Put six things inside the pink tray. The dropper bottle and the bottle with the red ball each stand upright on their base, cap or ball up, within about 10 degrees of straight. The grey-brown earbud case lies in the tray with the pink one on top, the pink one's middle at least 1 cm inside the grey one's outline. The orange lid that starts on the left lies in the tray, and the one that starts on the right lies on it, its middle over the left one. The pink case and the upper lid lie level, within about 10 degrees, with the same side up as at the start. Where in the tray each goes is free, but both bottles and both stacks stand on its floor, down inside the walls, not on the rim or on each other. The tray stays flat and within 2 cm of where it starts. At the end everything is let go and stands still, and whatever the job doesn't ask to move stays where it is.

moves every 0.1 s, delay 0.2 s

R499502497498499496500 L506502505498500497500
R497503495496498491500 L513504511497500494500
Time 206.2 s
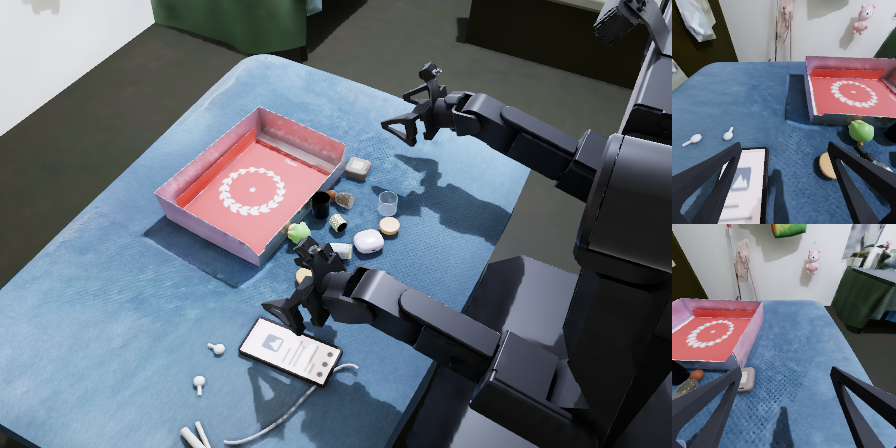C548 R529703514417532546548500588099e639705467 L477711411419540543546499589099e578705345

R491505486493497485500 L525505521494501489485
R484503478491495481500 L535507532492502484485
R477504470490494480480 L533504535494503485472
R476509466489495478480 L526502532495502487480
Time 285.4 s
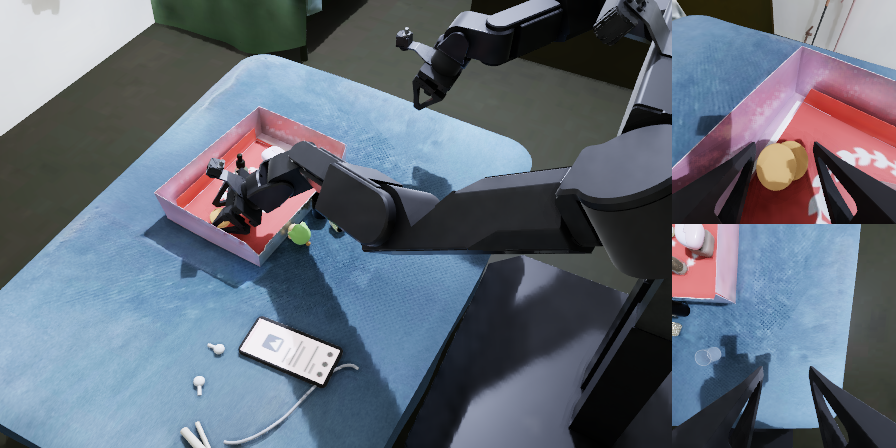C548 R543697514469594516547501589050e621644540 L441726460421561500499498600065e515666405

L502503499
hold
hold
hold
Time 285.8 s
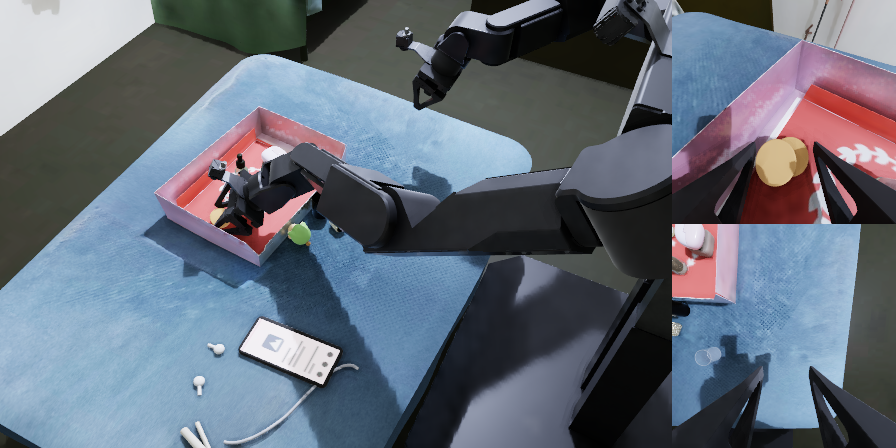C548 R543697514469594516547501589050e621644540 L442727460421562500499498600065e516666405

L500500500500500500491
L499499500500500500491
L499500500500500500486
L499500500500500501492
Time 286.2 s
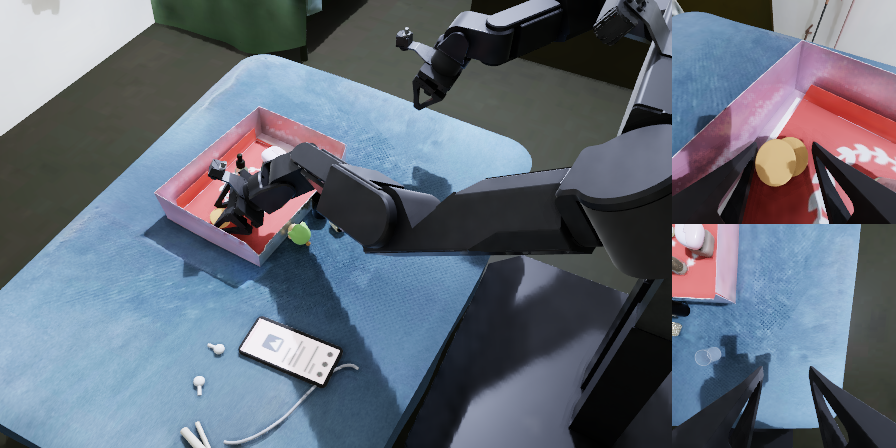C548 R543697514469594516547501589050e621644540 L442727460421562500499498600056e516666405

L499500499500500500489
L500500499500500500493
L500500499500500500489
L501500501500501500493
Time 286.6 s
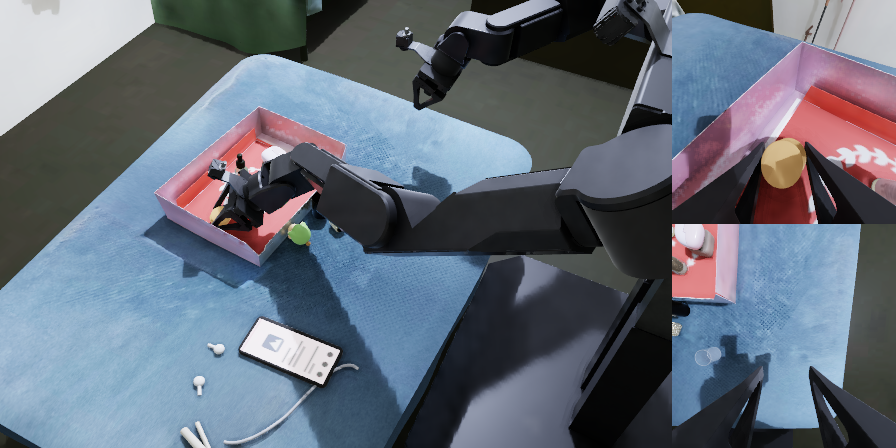C548 R543697514469594516547501589050e621644540 L441727460421562500499498600041e516666405

hold
hold
L500501499500500500508
L499501499500500500508
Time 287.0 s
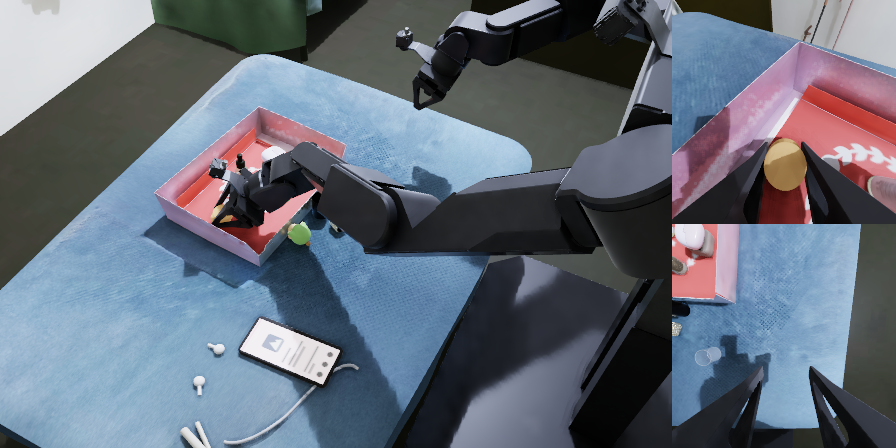C548 R543697514469594516547501589050e621644540 L442726461421562501499497600037e516667405

L499501498500500500523
L499501498500499500519
L499500498500499500510e497496500
hold
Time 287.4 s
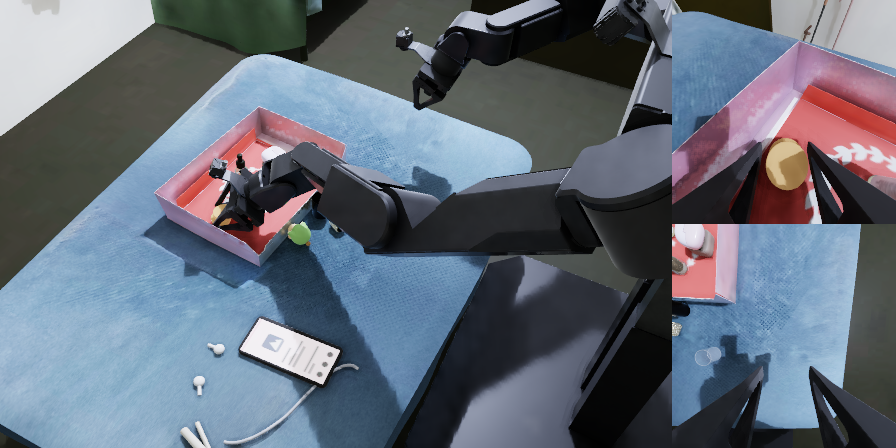C548 R543697514469594516547501589050e621644540 L442727461421562501499497600060e516667405

L496495500
L497498499
hold
L499498501
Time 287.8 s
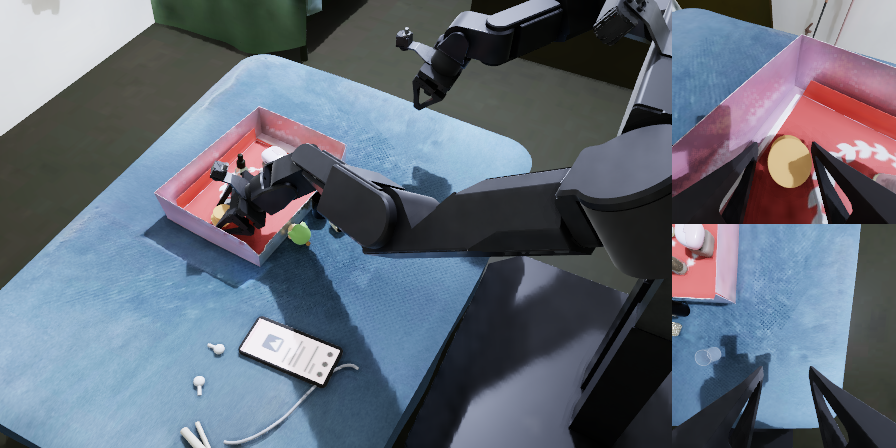C548 R543697514469594516547501589050e621644540 L442728460422562501499498600061e515666405

hold
hold
hold
hold
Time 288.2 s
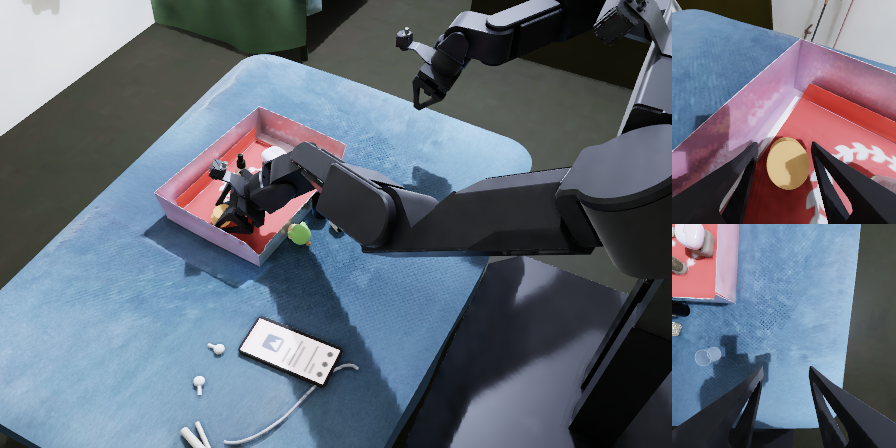C548 R543697514469594516547501589050e621644540 L442727461422562501499497600061e515666405

hold
hold
L501500500500501500508
L501500500500500500508
L500496499500500501505
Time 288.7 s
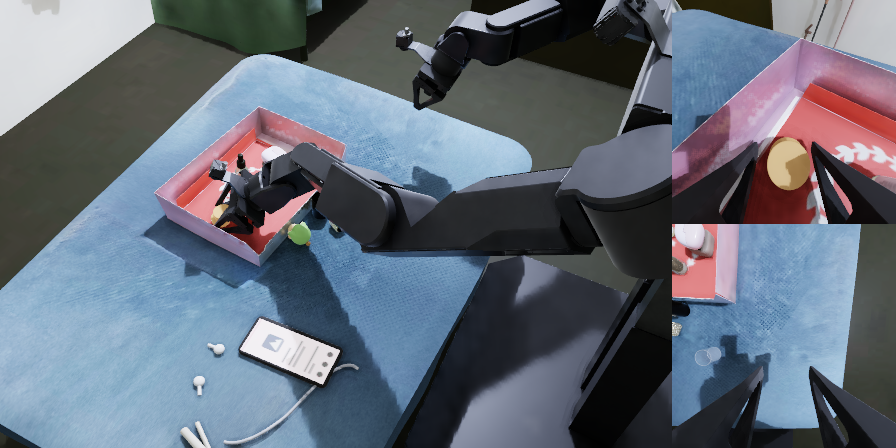C548 R543697514469594516547501589050e621644540 L442727461422562501499498600064e515666405

L502493499
L500486501
L500485501
L501484502
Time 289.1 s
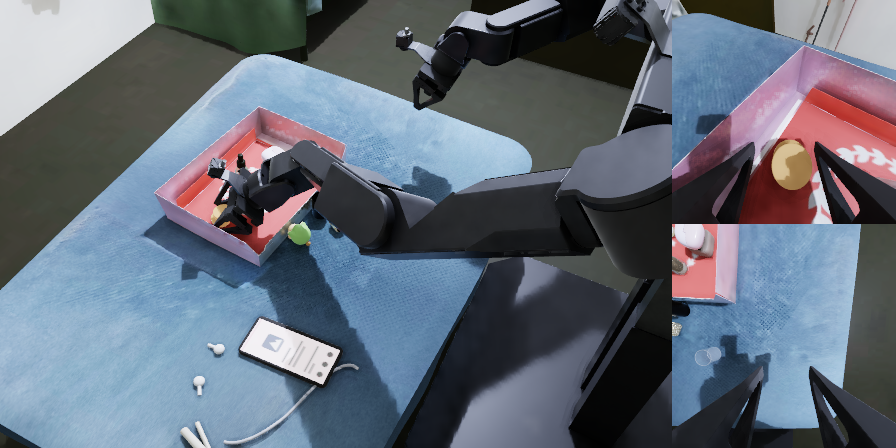C548 R543697514469594516547501589050e621644540 L441724459422562500497498600068e514666403

L502482503
L507482503
L511481502500503503500
L525477498500507506500
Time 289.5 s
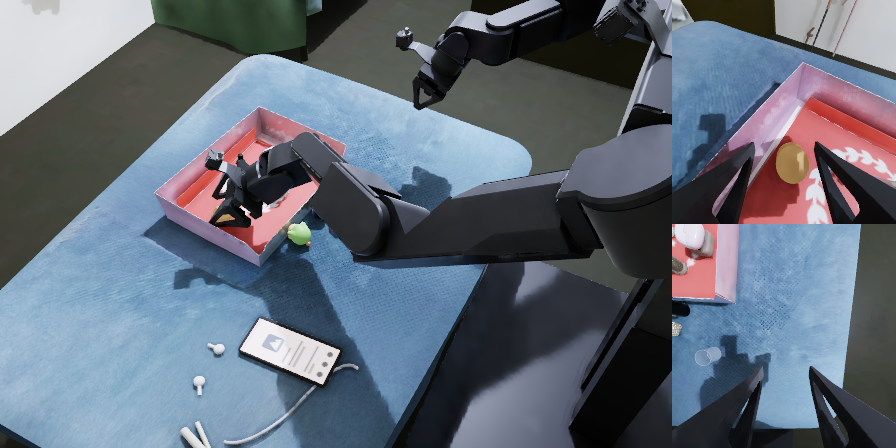C548 R543697514469594516547501589050e621644540 L442718459422562499497498600068e512666398

L539475493499509508500
L544475493501512509500
L542472498502514508500
L532476500503511505500
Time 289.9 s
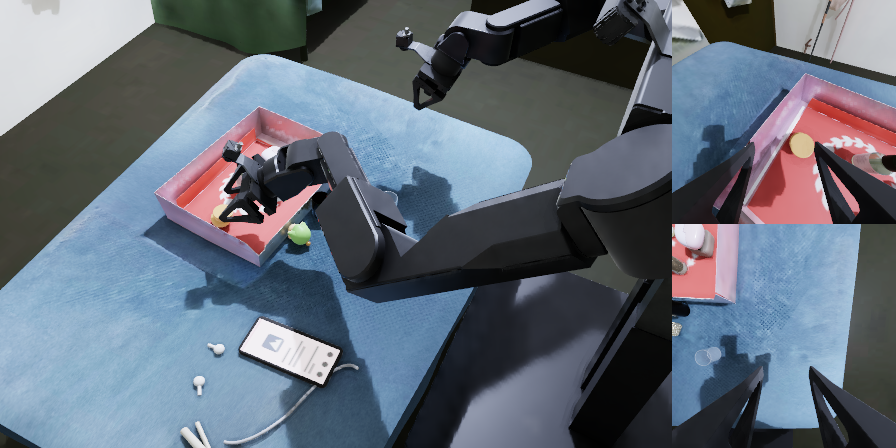C548 R543697514469594516547501589050e621644540 L452709453416555502504501600068e510669388

L522482501502507504500
L514491502501503502500
L507497502
L503498501
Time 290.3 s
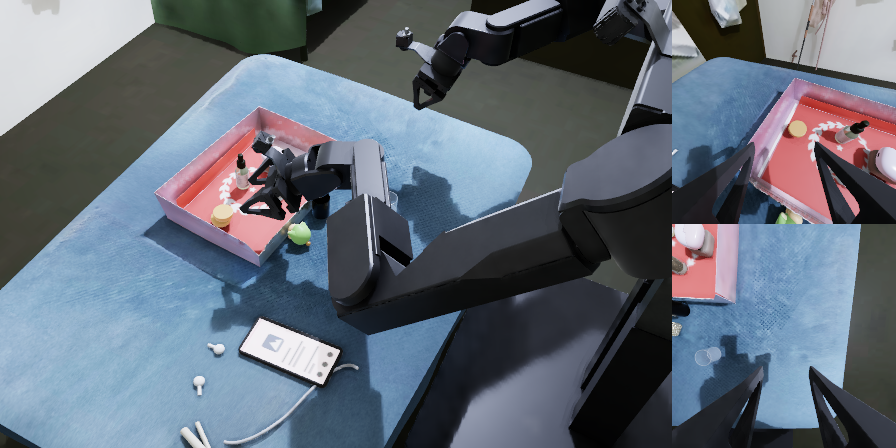C548 R543697514469594516547501589050e621644540 L461702453414550511513500599068e508669381

L502499500
L501498500
L502498500
hold
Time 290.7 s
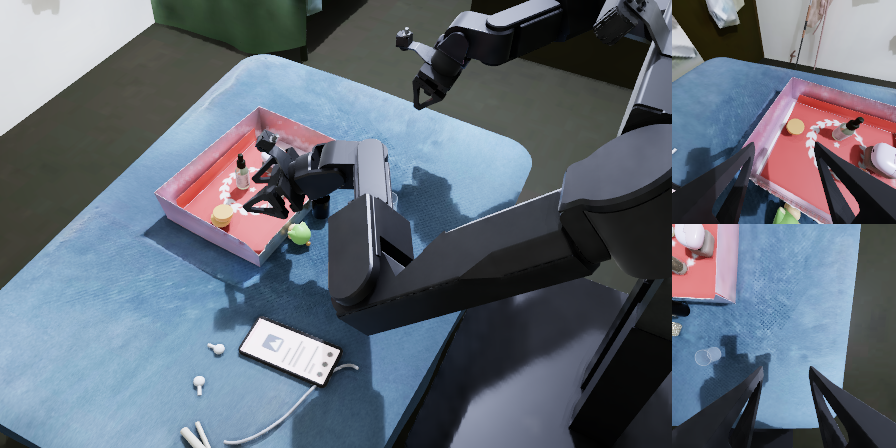C548 R543697514469594516547501589050e621644540 L461702453414550511513500599068e508669381

hold
hold
hold
hold
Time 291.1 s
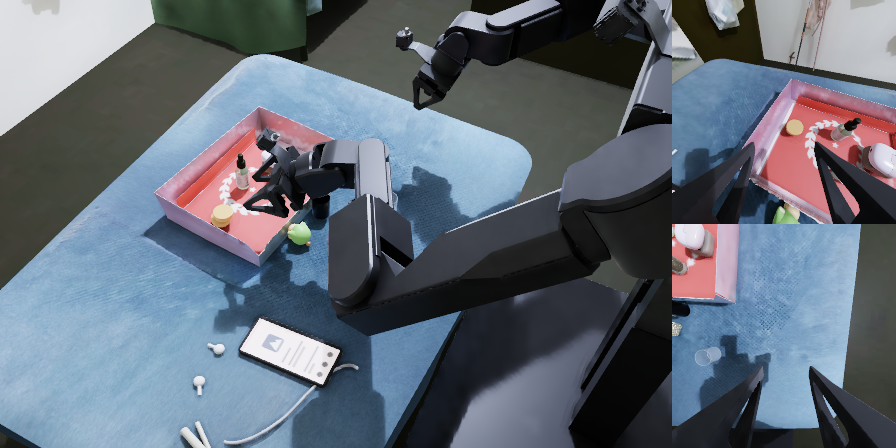C548 R543697514469594516547501589050e621644540 L462701453414550512513500599068e508669381

hold
hold
hold
hold
hold
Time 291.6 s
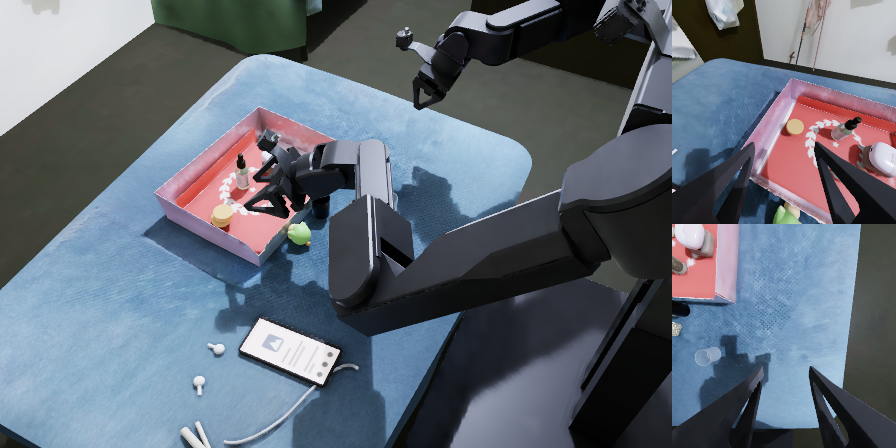C548 R543697514469594516547501589050e621644540 L462702453414550512513500599068e508669381

hold
hold
hold
hold
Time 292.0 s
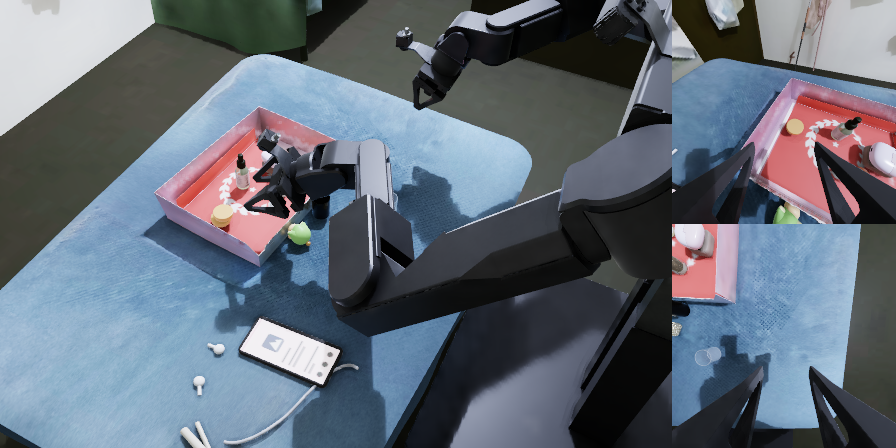C548 R543697514469594516547501589050e621644540 L462702453414550512513500599068e508669381

hold
hold
hold
hold
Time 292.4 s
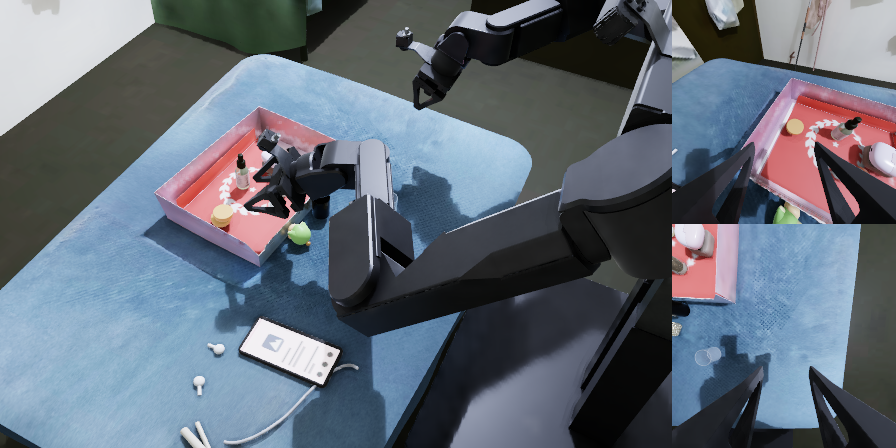C548 R543697514469594516547501589050e621644540 L462702453414550512513500599068e508669381

done
